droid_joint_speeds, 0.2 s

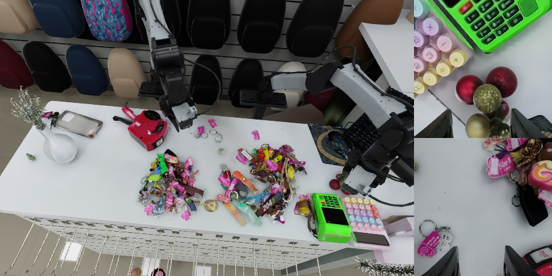R joints 23 82 60 -49 -5 -9, 283 -94 115, 28 21 -94, 54 -84 -3, 37. L joints 28 140 138 -84 0 65, 425 462 94, 6 3 -100, -59 -81 -6, 47. Camera 766 3 748, -57 -1 -82, -8 100 4

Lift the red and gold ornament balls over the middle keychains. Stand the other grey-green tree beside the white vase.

[0.72, 0.58, 0.43, 0.12, 0.17, 0.45, 0.62, 0.00, 0.00, 0.01, 0.00, 0.00, 0.00, 0.52]
